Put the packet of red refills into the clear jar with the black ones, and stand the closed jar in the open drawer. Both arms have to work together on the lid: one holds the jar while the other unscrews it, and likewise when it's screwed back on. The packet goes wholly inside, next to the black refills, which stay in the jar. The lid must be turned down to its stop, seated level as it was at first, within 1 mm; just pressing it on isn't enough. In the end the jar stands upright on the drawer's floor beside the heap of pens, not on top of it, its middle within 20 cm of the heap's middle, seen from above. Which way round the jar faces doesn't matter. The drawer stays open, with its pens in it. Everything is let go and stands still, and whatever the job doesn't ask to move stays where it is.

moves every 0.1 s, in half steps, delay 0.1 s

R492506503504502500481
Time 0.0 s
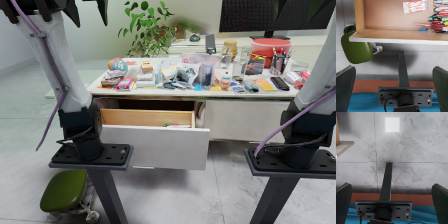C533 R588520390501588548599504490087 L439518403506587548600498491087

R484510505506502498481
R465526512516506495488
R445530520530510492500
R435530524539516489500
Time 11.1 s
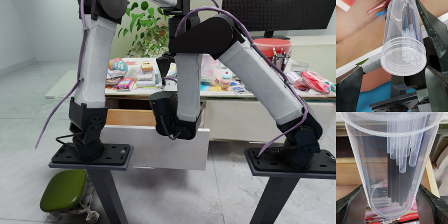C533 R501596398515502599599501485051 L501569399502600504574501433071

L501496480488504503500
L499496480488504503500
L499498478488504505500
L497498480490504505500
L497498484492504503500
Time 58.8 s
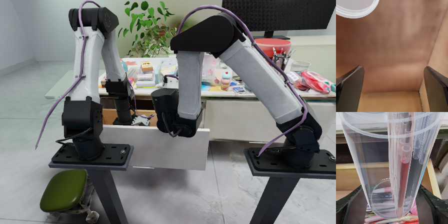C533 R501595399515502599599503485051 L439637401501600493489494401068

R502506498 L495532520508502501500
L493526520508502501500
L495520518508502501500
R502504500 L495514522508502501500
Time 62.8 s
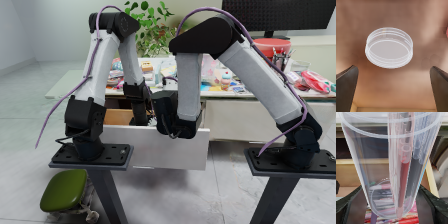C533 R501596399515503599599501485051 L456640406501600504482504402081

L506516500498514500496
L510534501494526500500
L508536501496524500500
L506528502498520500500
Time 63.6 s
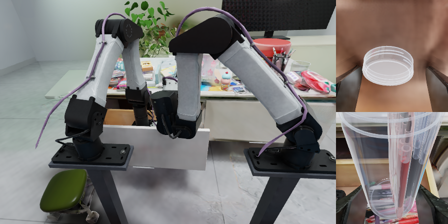C533 R501596399515503599599501485051 L457646407500600502475502403072

L500502500500508500500
L500502500500508500500
L500500498498506500470
L500502496498504500470
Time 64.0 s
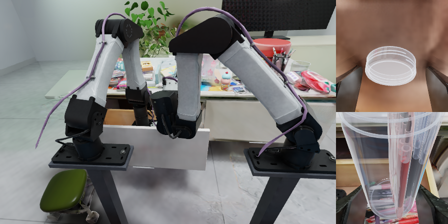C533 R501596399515503599599501485051 L457646407500600502472502404061

L500502496498502500481
L500502494498500500488
L500500496498500500488
L500500496498500500488
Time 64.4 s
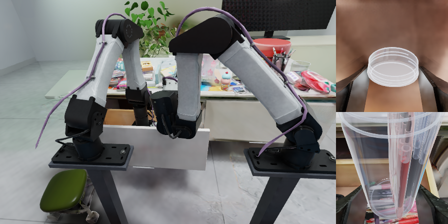C533 R501596399515503599599501485051 L457646407500600502471502404054

L495484486
L491470477
L477446477
L463420490
L459400511504496498490
L453396511502494498490
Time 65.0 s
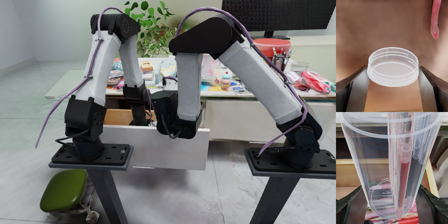C533 R501596399515503599599501485051 L454638406500600503470503405054

L459386493496486500490
L470376476490480501490
L482360467488472501490
L486350467486462499490
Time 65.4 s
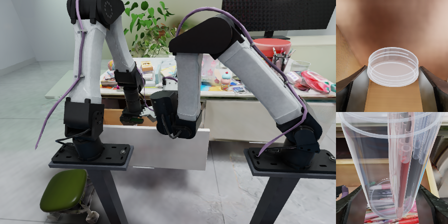C533 R501596399515503599599501485051 L450621408501600505475505403054

L490344471488454499490
L492340470488450499490
L499342460486446499490
L507344453484444499490
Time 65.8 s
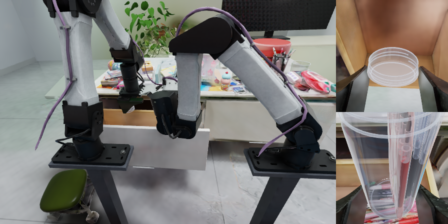C533 R501596399515503599599501485051 L451598410501600505493505400054

L525352448484440499490
L543360443484438499490
L566380438486436499490
L578394437486434499490
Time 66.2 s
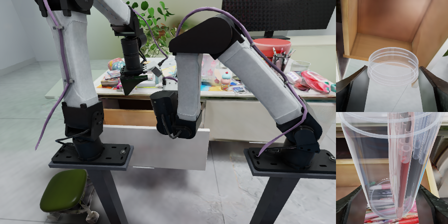C533 R501596399515503599599501485051 L458578409501600502516502401054

L580418439488436499490
L577438445490438499490
L569460450490442499490
L571474455488444501490
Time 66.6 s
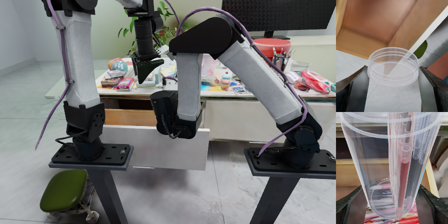C533 R501596399515503599599501485051 L473568404502600502538501408054

L578478461490446501490
L580480467492448499490
L576486467494450498490
L566492472494452498490
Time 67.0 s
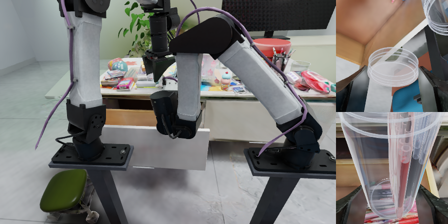C533 R501596399515503599599501485051 L485566401502600501553500415054

L556496474494458500490
L547496479494462500490
L535494482494470500490
L527492482496474498490
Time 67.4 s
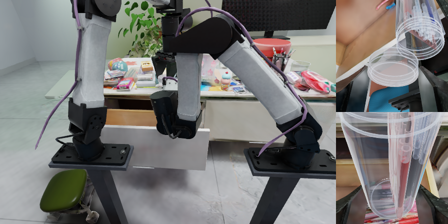C533 R501596399515503599599501485051 L495567400502600501566499425054

L521494485496478498490
L521494485496480500490
L521496489496482498490
L521496489496484500490
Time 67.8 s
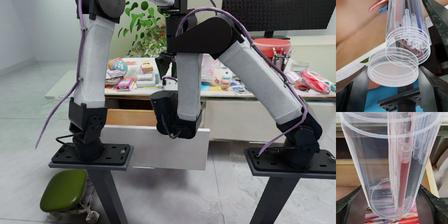C533 R501596399515503599599501485051 L499568399502600501570499429054

L517496487496484500490
L517494489496484498490
L511492489496446498490
L505490492496406498490
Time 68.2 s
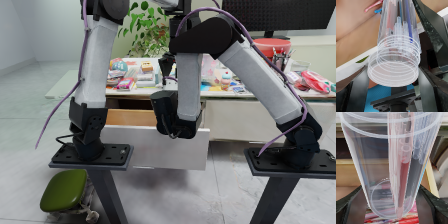C533 R501596399515503599599501485051 L501569398502600501574499433054

L503490492496372498490
L502490494496356496490
L496490496496346496490
L494490492496342496490
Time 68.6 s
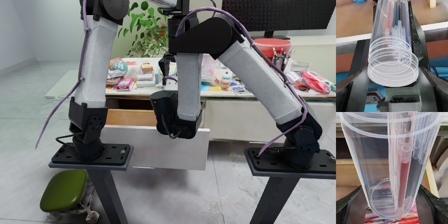C533 R501596399515503599599500485051 L502570398500600500599500486054

L498482494500340496490
L504474498504340494490
L502472498504382494490
L502478500502424494490
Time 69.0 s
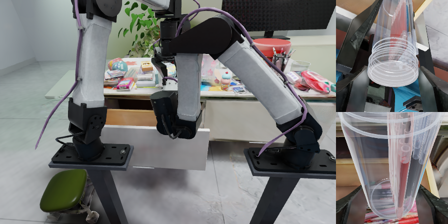C533 R501596399515503599599500485051 L502570397499600500585501552054

L500482504502456494490
L498482502502472494490
L496482502504480494490
L494482500504484494490
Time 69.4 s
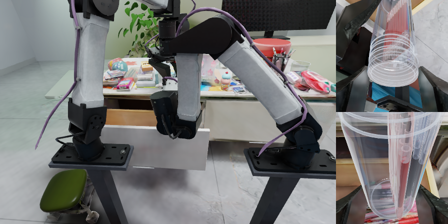C533 R501596399515503599599500485051 L503570398499600500577501564054

L496482502504490496490
L500484504504494496490
L502492502
hold
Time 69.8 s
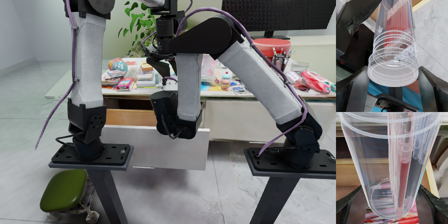C533 R501596399515503599599500485051 L502568398501600501574499568054

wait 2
L498506502498502500490
L498512502494502500490
L498522502
L500530502
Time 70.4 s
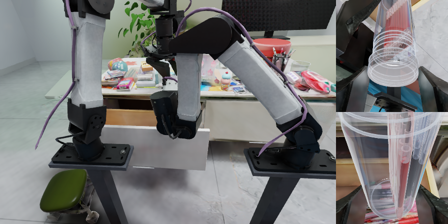C533 R501596399515503599599500485051 L502568398502600501573498569054

L502538500
L502542498496504502490
L502540498496504502490
L502540500496504502490
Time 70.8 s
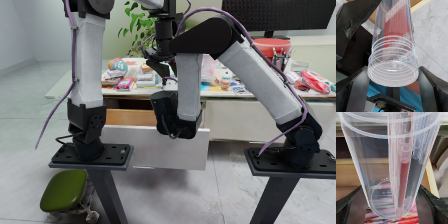C533 R501596399515503599599500485051 L502571398502600501573498569054

L502538500496504502490
L502536500496504504490
L502532498496504504490
L502528498494504504490
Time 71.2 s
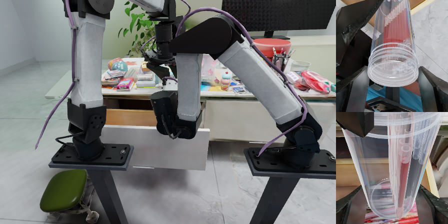C533 R501596399515503599599500485051 L502572398502600501573497569054

L502528498496516504490
L502526498496528504490
L500526498496544504490
L500526498496556506490
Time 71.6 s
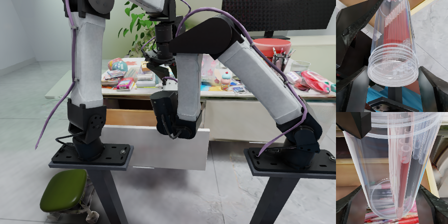C533 R501596399515503599599500485051 L502572398503600502577497564054

L502526500496562506490
L500524500499566508490
L498520500499584508490
L498518500499600508490
